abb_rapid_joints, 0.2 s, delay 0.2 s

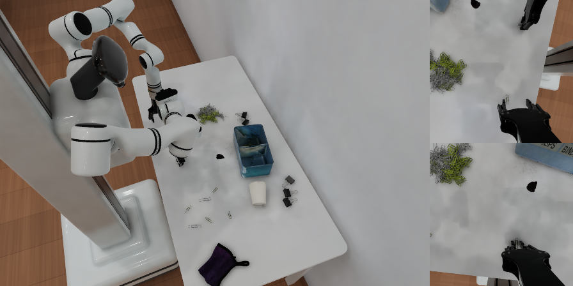R joints 72 120 -156 -68 62 68 83, 215 -1 11, 0 -1 -100, 18 -98 1, 19. L joints -37 -72 159 104 -59 -58 9, 194 255 38, -5 -1 -100, -97 -24 5, 62. Camera 129 -678 1088, 20 54 -82, 94 -34 0
T_ROB_R: MoveAbsJ [72.1,119.9,-156.4,-68.4,61.6,68.4,82.8], vmax, fine, tool0;
T_ROB_R: g_MoveTo 19.0;
T_ROB_L: MoveAbsJ [-36.9,-71.6,158.5,104.3,-59.1,-58.0,9.2], vmax, fine, tool0;
T_ROB_L: g_MoveTo 62.0;

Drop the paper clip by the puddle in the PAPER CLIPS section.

T_ROB_R: MoveAbsJ [71.7,119.8,-156.9,-67.9,61.6,67.3,82.5], vmax, fine, tool0;
T_ROB_R: g_MoveTo 3.7;
T_ROB_L: MoveAbsJ [-33.7,-75.4,157.4,99.3,-57.2,-57.7,12.9], vmax, fine, tool0;
